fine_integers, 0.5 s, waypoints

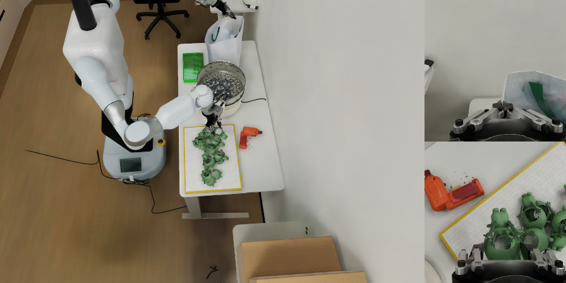R 550 -311 162, 25 -11 -96, -64 -77 -8, 58. L 730 433 301, 73 1 -69, -2 -100 -3, 3. Camera 469 -1011 1415, 4 45 -89, 100 -8 0
55045,-31143,16191,29069,-10658,4259,5773,73011,43344,30074,-28600,431,-12355,290

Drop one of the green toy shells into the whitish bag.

55143,-29064,18943,29213,-10412,4591,1622,73013,43344,30077,-28600,432,-12355,0
